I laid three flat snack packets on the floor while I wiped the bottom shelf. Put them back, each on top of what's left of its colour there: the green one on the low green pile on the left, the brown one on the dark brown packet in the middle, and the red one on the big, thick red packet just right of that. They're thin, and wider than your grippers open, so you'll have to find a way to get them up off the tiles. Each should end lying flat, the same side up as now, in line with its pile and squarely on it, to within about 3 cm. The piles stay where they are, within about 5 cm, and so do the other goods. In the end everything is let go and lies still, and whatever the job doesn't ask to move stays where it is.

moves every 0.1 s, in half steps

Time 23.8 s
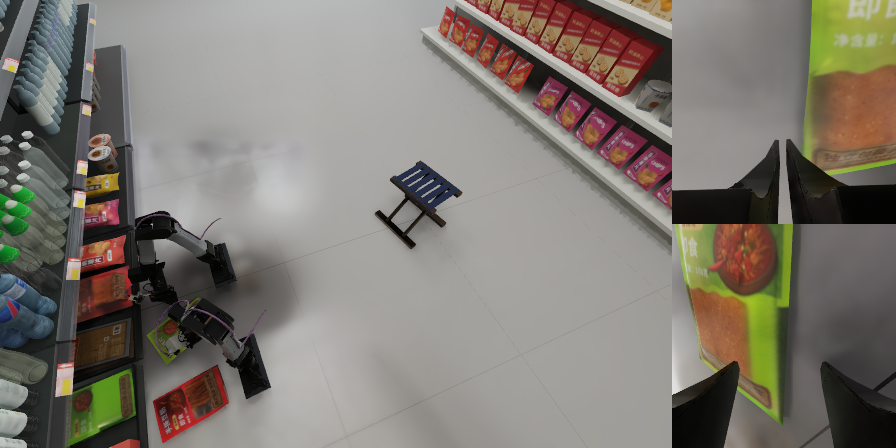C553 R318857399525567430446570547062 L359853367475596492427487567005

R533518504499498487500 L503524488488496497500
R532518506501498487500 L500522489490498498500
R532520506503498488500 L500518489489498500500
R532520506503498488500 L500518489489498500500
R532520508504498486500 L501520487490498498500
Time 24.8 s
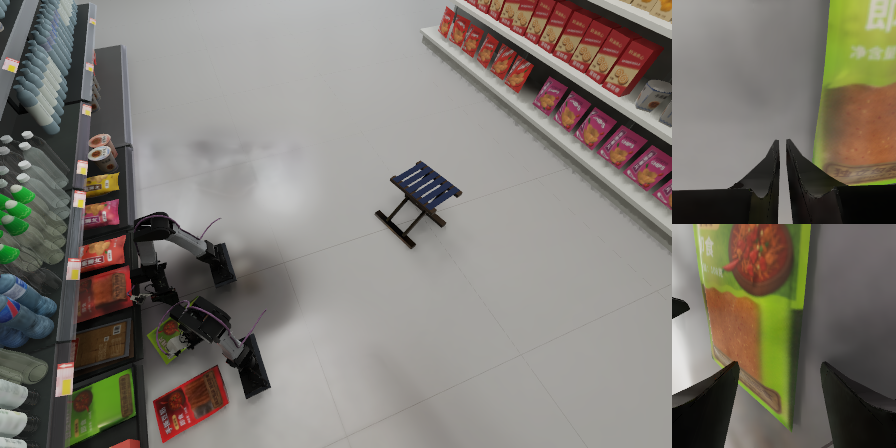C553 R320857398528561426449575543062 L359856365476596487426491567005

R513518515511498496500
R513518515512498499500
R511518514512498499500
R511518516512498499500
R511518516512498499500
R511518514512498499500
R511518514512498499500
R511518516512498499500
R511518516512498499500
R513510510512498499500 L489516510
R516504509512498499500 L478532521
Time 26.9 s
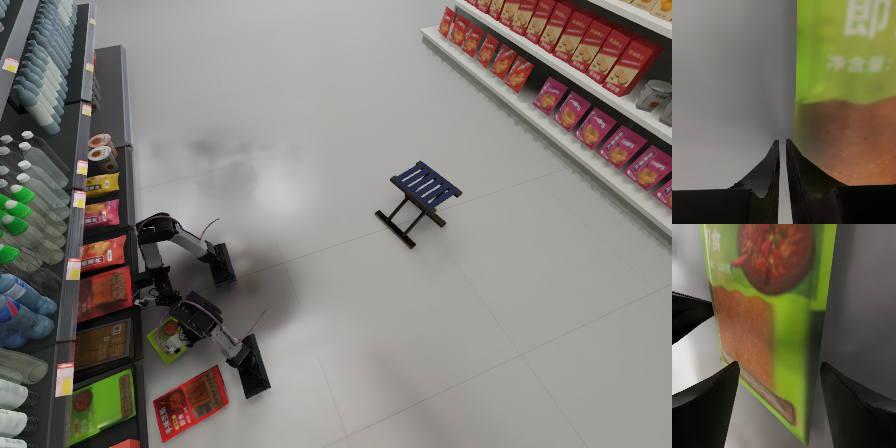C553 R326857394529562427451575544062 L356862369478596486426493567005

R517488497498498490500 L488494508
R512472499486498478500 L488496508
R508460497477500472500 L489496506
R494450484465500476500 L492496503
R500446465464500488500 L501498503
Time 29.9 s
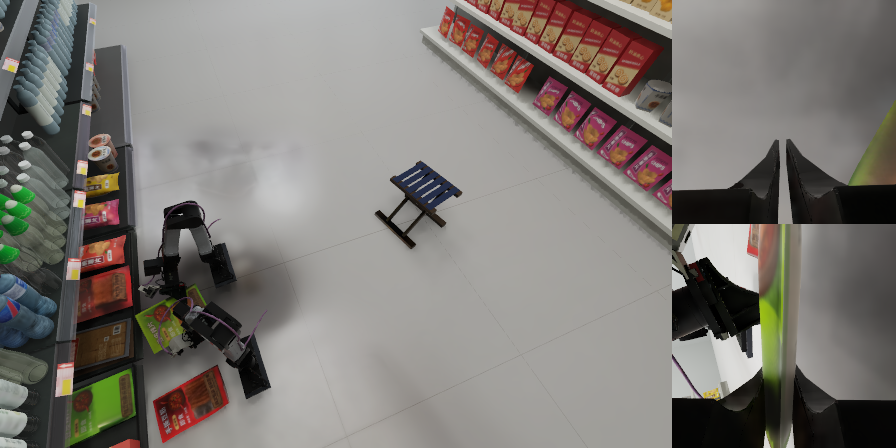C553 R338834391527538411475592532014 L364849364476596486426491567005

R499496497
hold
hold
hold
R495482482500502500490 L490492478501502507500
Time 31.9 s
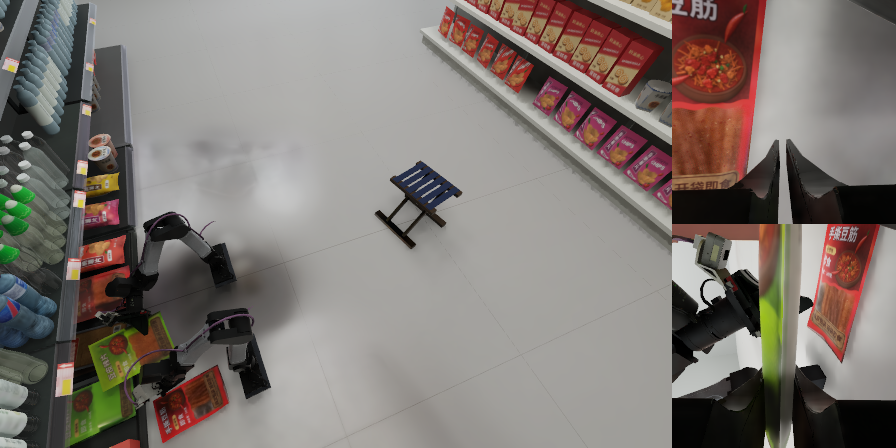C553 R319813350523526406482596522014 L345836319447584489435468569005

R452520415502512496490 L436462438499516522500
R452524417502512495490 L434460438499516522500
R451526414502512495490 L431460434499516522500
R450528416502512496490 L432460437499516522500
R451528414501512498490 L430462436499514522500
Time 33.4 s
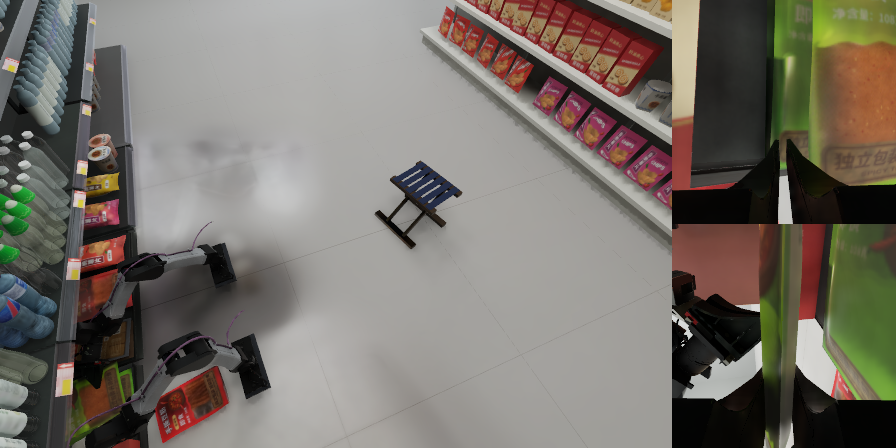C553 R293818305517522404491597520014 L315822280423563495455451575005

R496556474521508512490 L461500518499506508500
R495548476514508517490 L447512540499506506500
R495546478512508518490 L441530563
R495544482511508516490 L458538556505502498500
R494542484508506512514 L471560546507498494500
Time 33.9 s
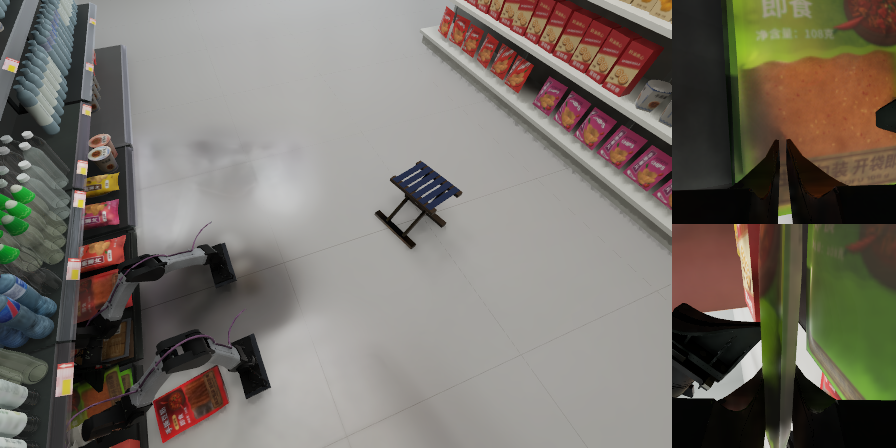C553 R294821304515530406487595528015 L307822287419558497462451578005

R493536486505506509505 L471572540506494496500
R493536486509506509518 L480574530507494494500
R495538487516506509512 L490570528509498491500
R491532485519504515524 L495552515508498493500
R493526486524504520516 L498550514506498492500
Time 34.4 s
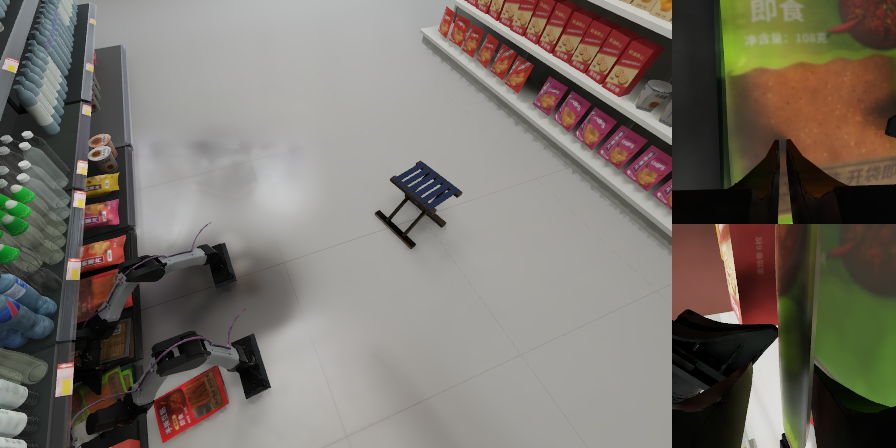C553 R293823303514538409484592536045 L304828289418557495460450577005

R494522484524502524521 L500546515506500492500
R491526485524502524513 L500546515506500492500
R476530514515502520507 L501546518506500492500
R463538545510504513500 L501546518506500492500
R462540555507504508500 L501548518507500490500
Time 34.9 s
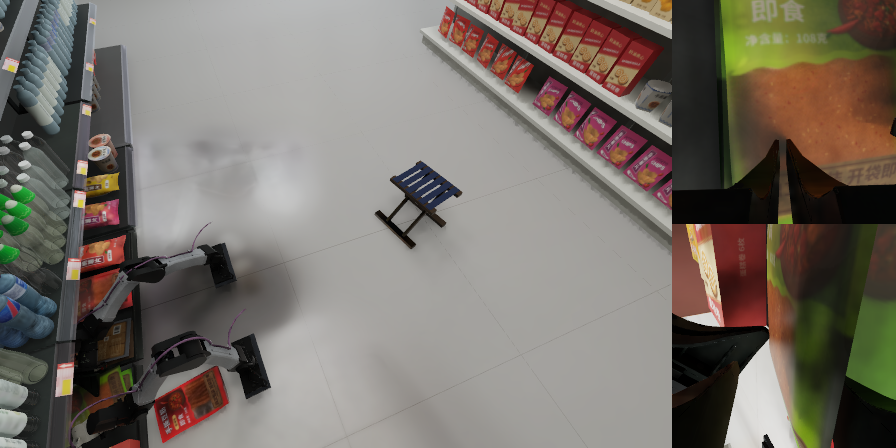C553 R291826305511548413476586545062 L304828290418557495461450577005

R456526574506504505500 L501546518507500490500
R453494580501502507500 L502538514506500492500
R459474578499500508500 L504532511505500494500
R471476555499500508500 L505528509503500493500
R497472540496498505500 L506506505503500493500
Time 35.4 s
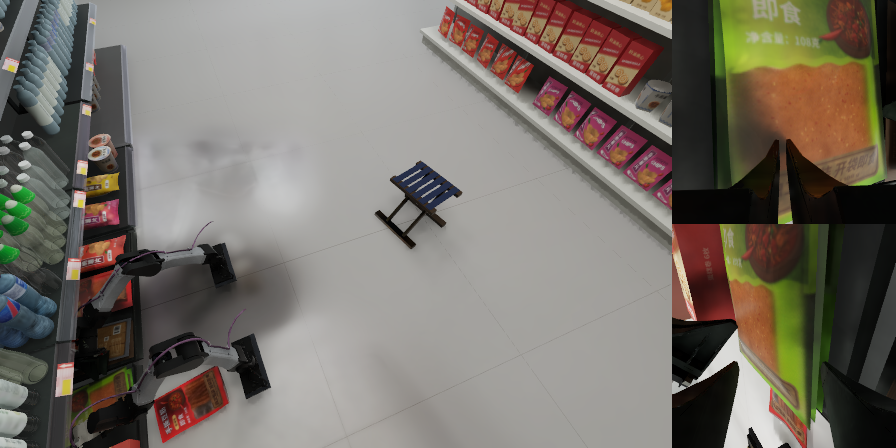C553 R282829318508551414477585548062 L303831291419558496460449576005

R516468533495498502500 L507486503502500495500
R522476529496498500500 L504472500
R519482526496498500500 L503464499
R515488524 L502456496
R511490525 L499450493
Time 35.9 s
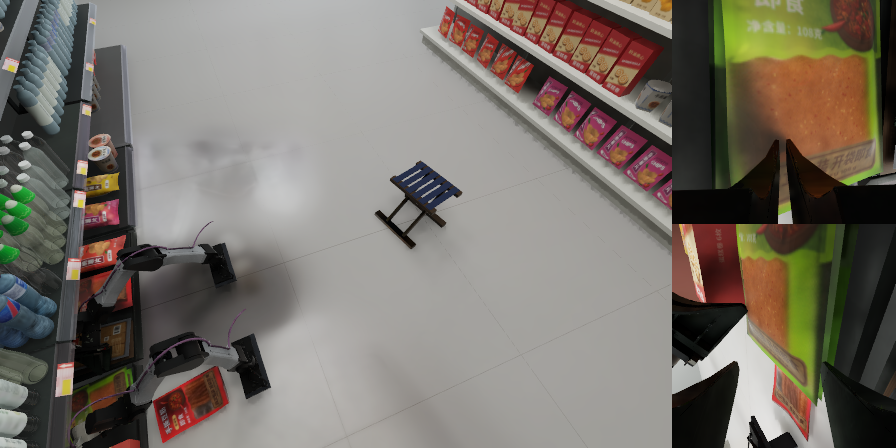C553 R286826321511547413476587544062 L305830292422562498457449575005

R505488522498502499500 L495444491495500506500
R501486522 L491442490492500507500
R503488523 L490436487491500509500
R503488523 L489430486491500509500
R503490519 L487430485491500511500
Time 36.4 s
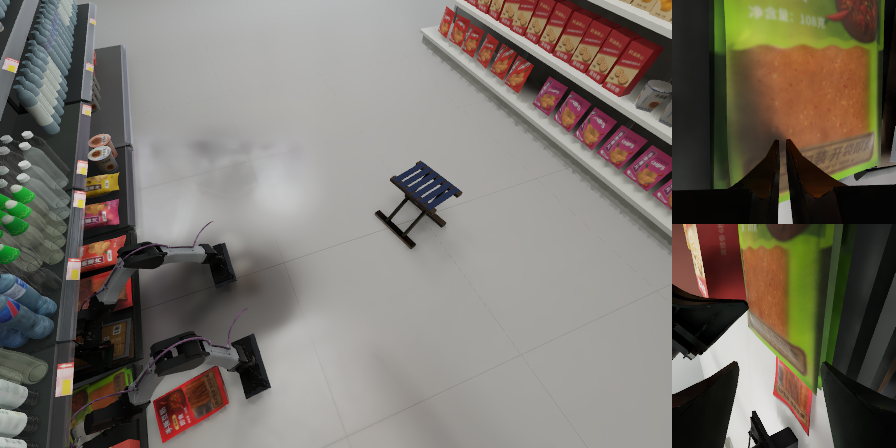C553 R287825323512546412476587543062 L306830293424565499455449573005

R500490515 L485430485490500513500
R498492514 L483430484489502515500
R498494514 L483430484489502515500
R498494514 L483430484489502515500
R498494514 L483432484488502517500
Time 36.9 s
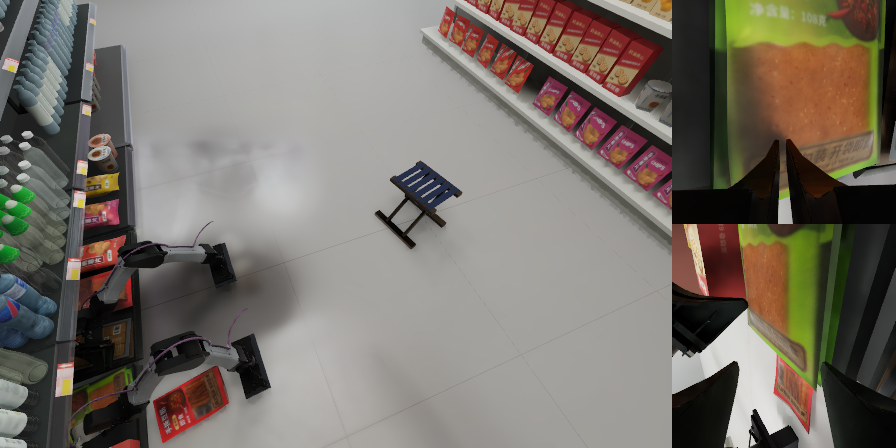C553 R287825324512546412477587543062 L306830292425566499455449573005

R498492510 L483434484488500517500
R498496505 L483440484491500516500
L486456487492500512500
R497506501 L493478492497500507500
R497506501 L498496499
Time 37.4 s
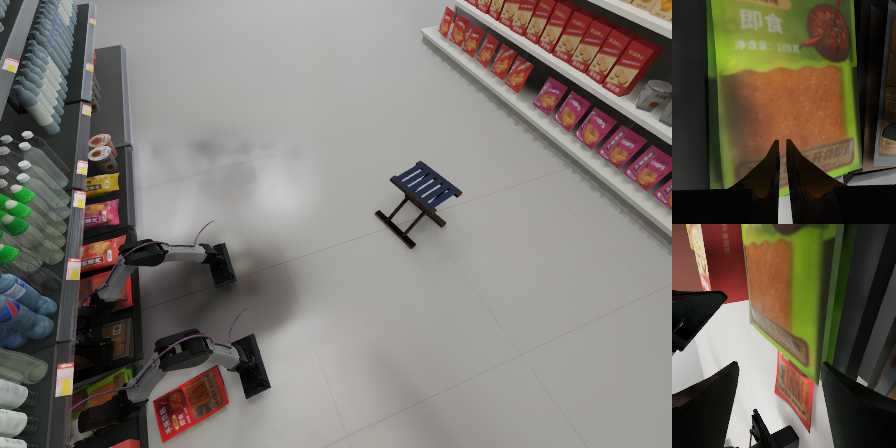C553 R287823325511546412476587543062 L304822291421561496458450576005

R498504499
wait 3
L501504503
L501504503
L501504503
L501504503
L502504501
R521492512 L530504502500502489500
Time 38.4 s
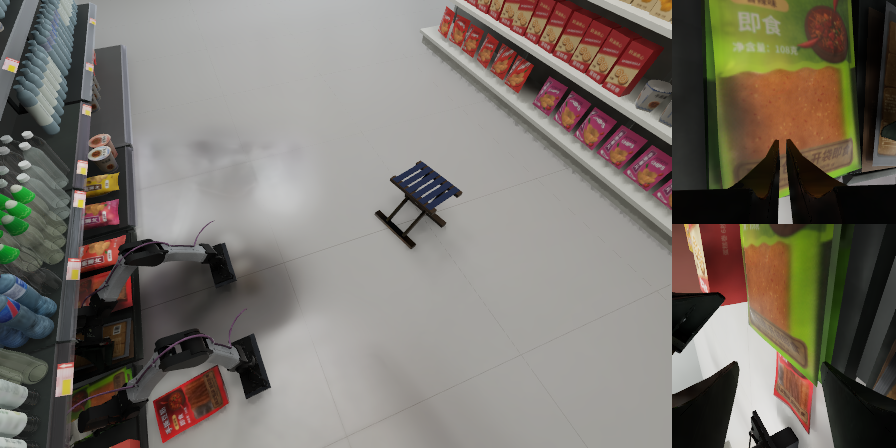C553 R287824325510547412476587543062 L304822291421561497458450576005

R540484522503498499500 L555504505498502479500
R562480528504496500500 L578498502495504478500
R569476527503496503500 L584490494490504483500
R580482523503494503500 L591498492488504482500
R585498516503492503500 L596520495490506478500
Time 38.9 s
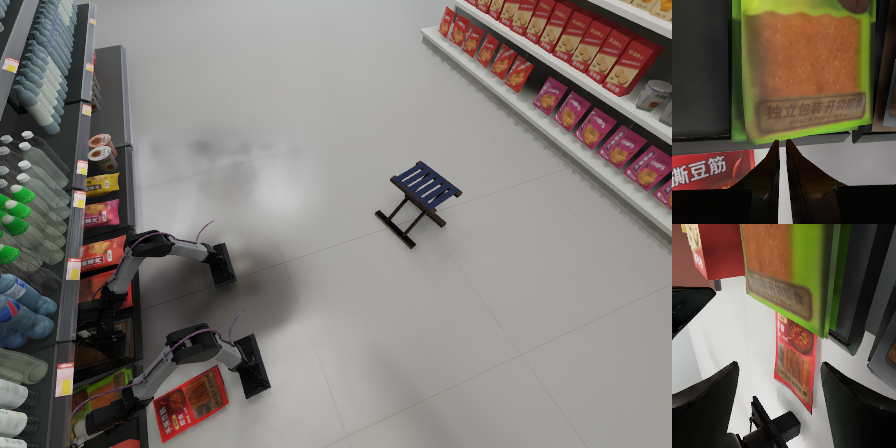C553 R298822333511549414476586546062 L318820292429570498453455576005

R585510516505494502500 L598532496493506477500
R583516515505496502500 L598536496493506477500
R582518513505496502500 L596540495493506477500
R581520510506496501500 L593544493491506476500
R579524509506496501500 L594548491491506476500
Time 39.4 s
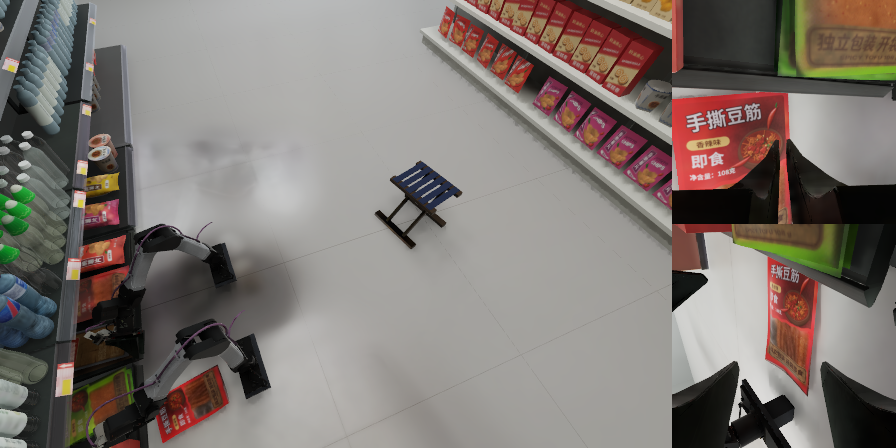C553 R315825336514552416472584547062 L336824291438579498450463578005

R579528505506498501500 L596554490492506474500
R578530502507498499500 L594556490492508474500
R577530499507498499500 L594556491494508473500
R576534497507500499500 L595558494494508473500
R576536492506500501500 L594558496494508473500
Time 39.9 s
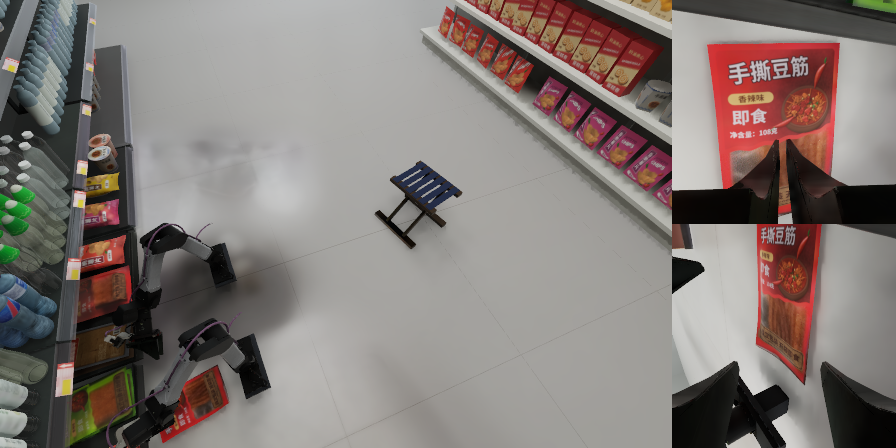C553 R331832337516555418470582549062 L352833288449586497447471580005

R574536491507500499500 L596558497494508473500
R572538486507500499500 L597556499494508473500
R569542483507500499500 L598556500494508473500
R570550481510500498500 L598554502495508472500
R567568477514500498500 L597554504496510470500
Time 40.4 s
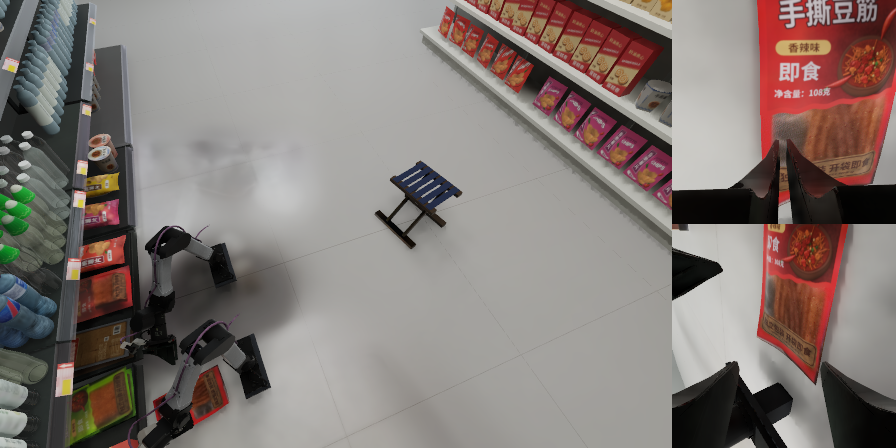C553 R346835333518554418467582547062 L368842286460592495445481582005

R566584475517502497500 L596556506496510470500
R552578477517502497500 L584552509498508471500
R535572476512504497500 L564552513499508478500
R521564472507504499500 L544550515500506485500
R516560470 L537550521504504486500
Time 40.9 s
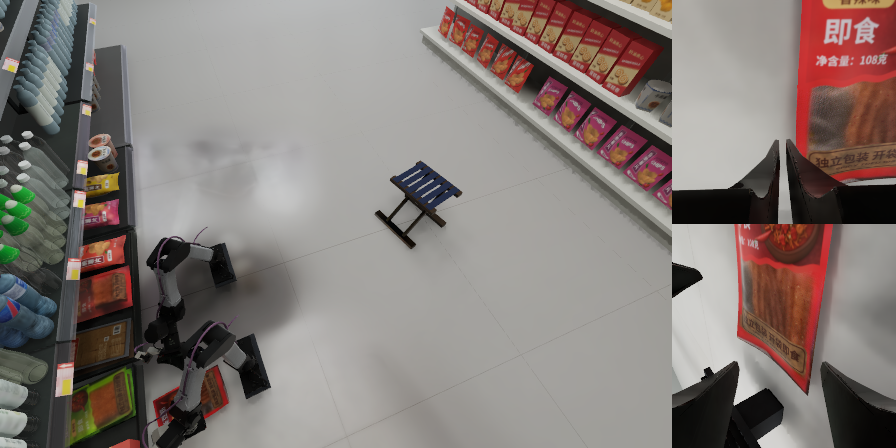C553 R355847330519559421467579552062 L378848286469595492447489584005

R513556480 L531546523508502488500
R509550484 L526540520507502490500
R506544487 L522536519507502490500
R507542490 L522532519507502490500
R507536490 L522530519509500491500
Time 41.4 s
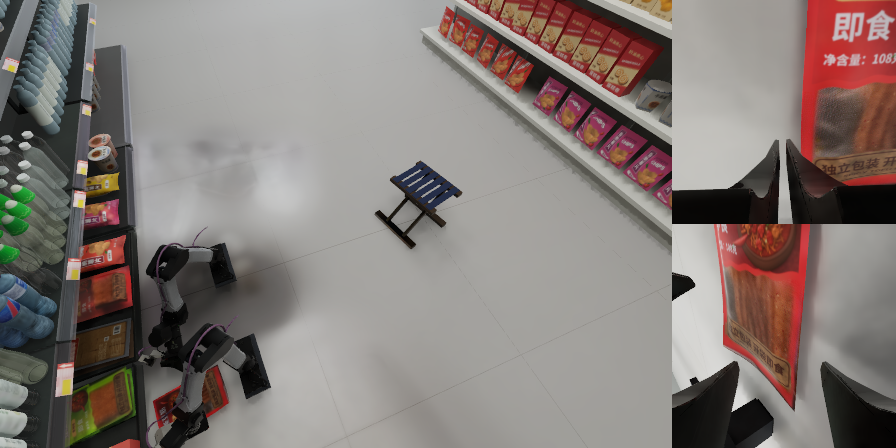C553 R355853329518559422468579552062 L379852286469595492447490584005

R509534491 L521530521509500491500
R509534491 L521530521509500491500
R509538491 L521530521509500491500
R508536493 L521528521509500491500
R508532493 L521524521507500490500
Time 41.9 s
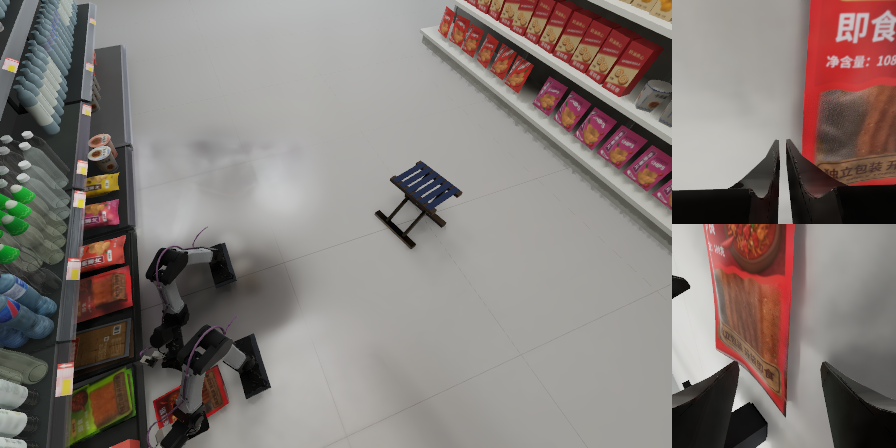C553 R355856329518559422468579552062 L379853286469595492447490584005

R509524491 L521522521507500490500
R509522491 L520522518507500490500
R509520491 L520522518506502492500
R509520491 L517518516505502494500
R507518494 L511510509
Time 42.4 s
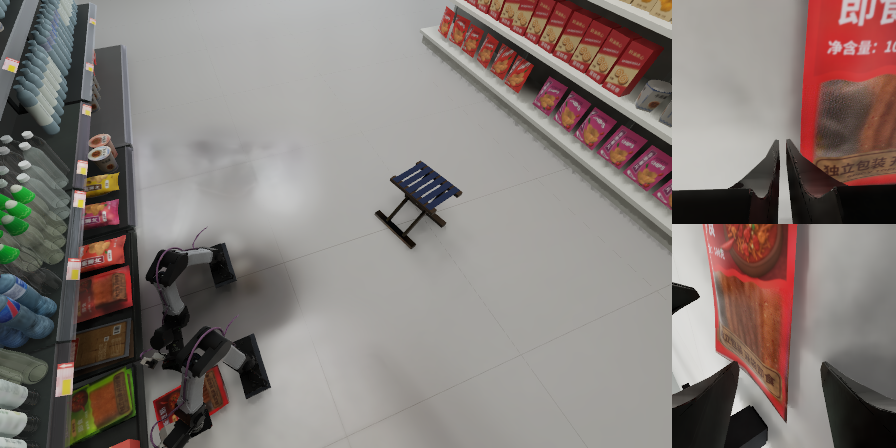C553 R356857327518559421468579552062 L381856288472596495447489584005

R504518502 L505504502
R502516505
R502516510
R502516510
R502516510
R502516510
R502516510
R502514510
R502514510
R505508498 L495518502
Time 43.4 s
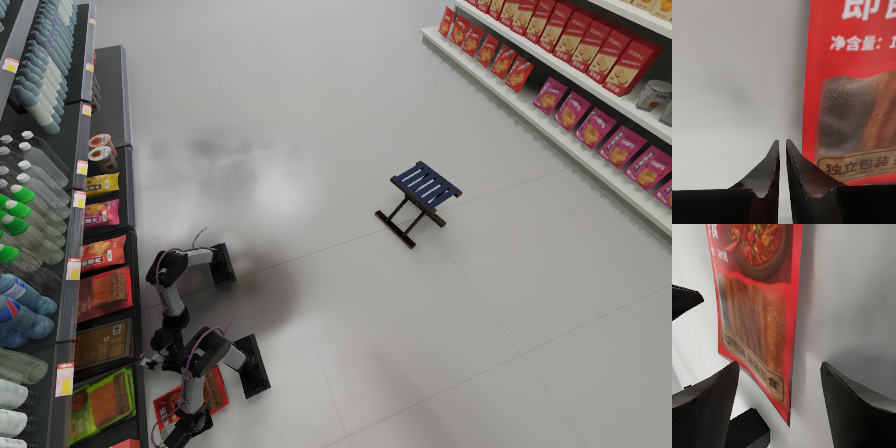C553 R356857326519558421468580552062 L381856288473596494448490585005

R508500486504502502500 L491534505
R512502483 L490532517
R510504483 L489520526
R507506485 L484506521
R504506486 L486502518
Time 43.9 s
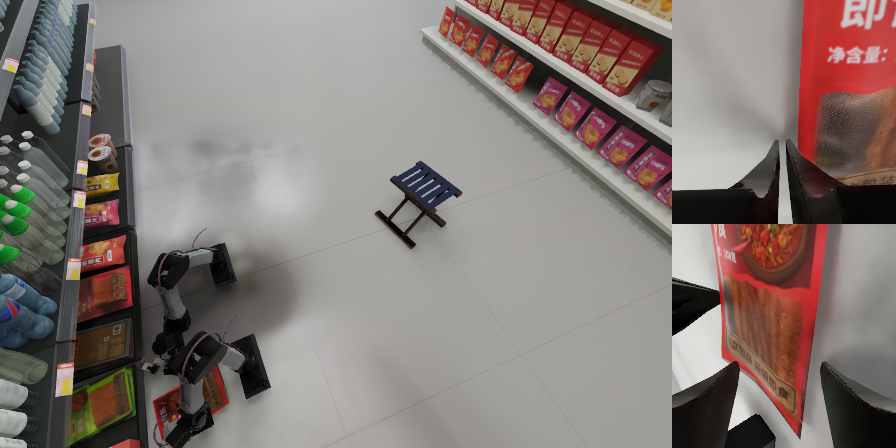C553 R359857323519559421468579551061 L380861290473596495448490585005

R503506488 L491500511
R504506486 L492498507
R507504485 L493498506
R508504486 L490496507
R508502486 L490496507
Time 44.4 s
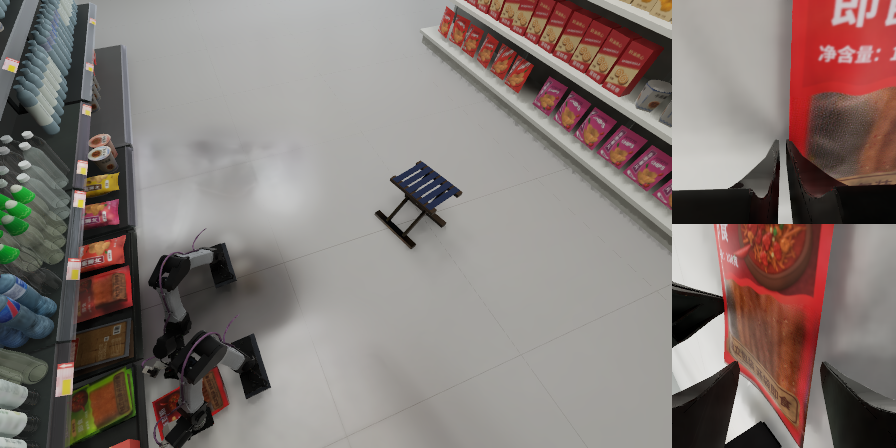C553 R360857319518559421468579552062 L380861291474596494447491585005

R508500486 L490496509
R507486490490502493500 L490496507
R502472495480502487500 L493496506
R504462500474500480500 L497496503
R504452500473500477500 L497496503
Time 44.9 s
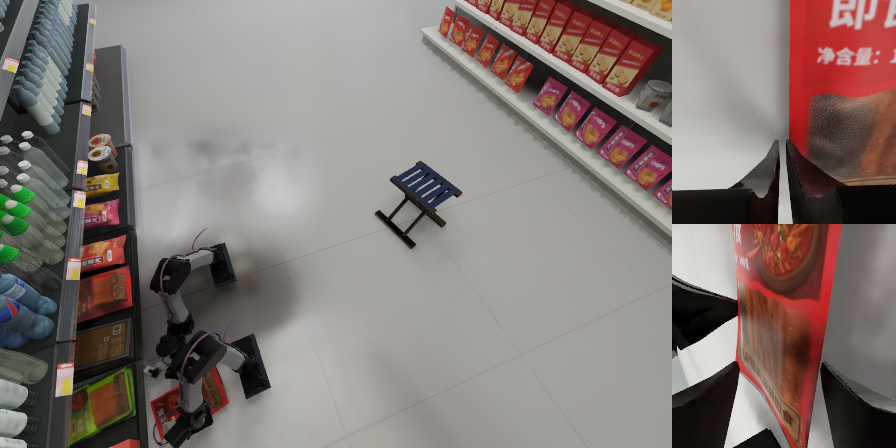C553 R361856318518551416471585545062 L379861291474596494447491584005

R514450484476510485500 L499496502
R518448471480524495500
R512452468484536506489 L502498501
R508456473485542513489 L504498502
R490456478486546518477 L504500500
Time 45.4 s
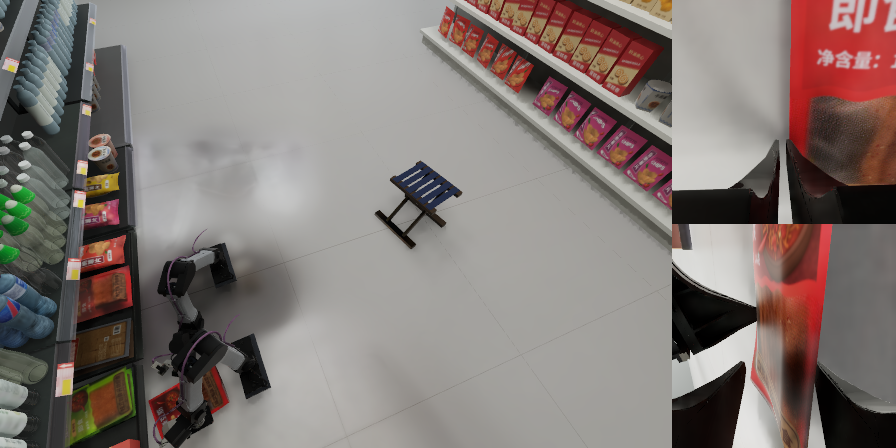C553 R366855315505545411473587542048 L379861292473596495447490584005

R478450477483550519483 L505498498
R472446474482552520474 L505500498
R472446474480552520482 L505500498
R475446478483538514473 L504500500
R471454481490528513478 L505502504
